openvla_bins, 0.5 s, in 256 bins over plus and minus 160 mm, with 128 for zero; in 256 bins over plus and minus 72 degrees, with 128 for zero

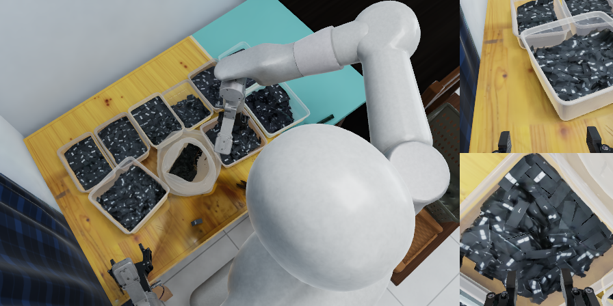R 10 -76 1190, 0 39 92, -98 -16 7, 40. L -256 263 1009, -46 -54 71, 86 -46 21, 71. Camera 1137, 0 -40 -92

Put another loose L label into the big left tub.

125 131 144 128 129 130 144 128 128 128 128 128 128 255
